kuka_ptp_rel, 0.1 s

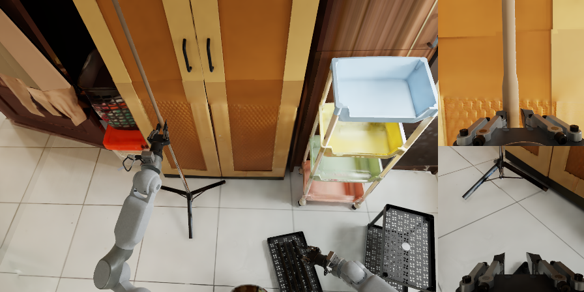R joints 11 3 -79 113 57 -2 -18, 400 -210 337, 45 65 -62, 82 -57 0, 28. L joints -12 -34 15 -84 -75 30 -18, 781 376 829, 100 -3 -4, -3 -100 -1, 18. Camera -6 -2 1839, 55 11 -83, 7 -99 -9

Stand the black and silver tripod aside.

R: GRIP(28.8)
L: PTP_REL {A1 -1.07, A2 -1.34, A3 1.91, A4 -1.95, A5 -1.71, A6 -0.22, A7 -3.93}
L: GRIP(0.0)
